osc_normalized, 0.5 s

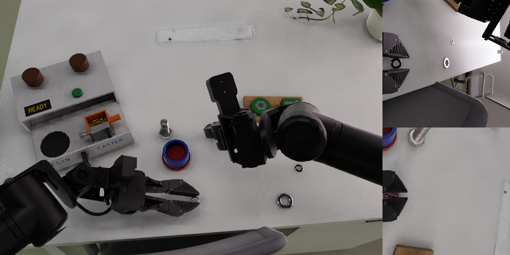R 528 -54 33, 52 16 -84, 29 -96 0, 8. L 348 19 44, -5 -89 -46, -100 7 -2, 18. Camera 147 37 767, 47 -4 -88, -8 -100 0

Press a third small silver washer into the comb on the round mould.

[-0.009, -0.003, 0.123, 0.005, 0.005, -0.003, 0.84, 0.394, 0.007, 0.179, -0.420, -0.024, 0.337, 1.00]
